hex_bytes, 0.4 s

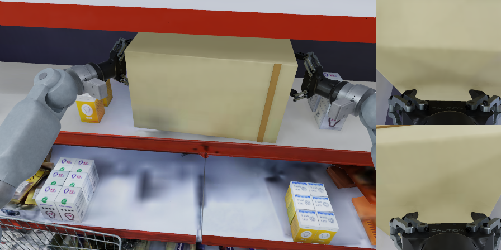R 289 402 760, -59 5 81, 1 -100 8, 101. L -133 401 824, 63 7 77, -1 100 -8, 101. Camera 913, 1 63 77, 100 -2 0

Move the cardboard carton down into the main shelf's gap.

7F783C7F17E97BD80A0067FC7C17F281B7D77F9012
